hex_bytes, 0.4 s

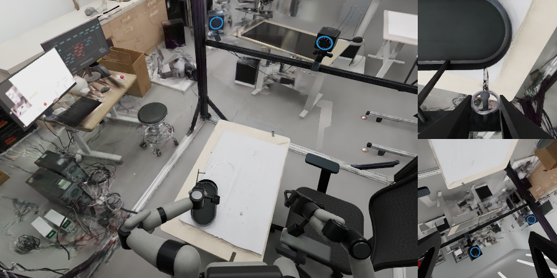R 318 792 376, -13 60 79, -86 -47 22, 89. L -84 1108 493, -9 100 1, -11 0 -99, 28. Camera 1293, -2 76 65, 100 2 0

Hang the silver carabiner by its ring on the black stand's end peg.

8008008008008008000227FC8017FF800800800B9F
